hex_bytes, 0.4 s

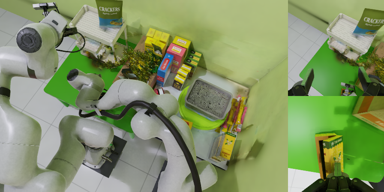R -275 1164 463, 20 98 2, 98 -20 -5, 0. L -365 696 600, -11 71 70, 99 -1 17, 91. Camera 1239, 0 92 39, 100 0 0

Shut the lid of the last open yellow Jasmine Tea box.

7FD76087494F7FC80BFFD800800800800800800004
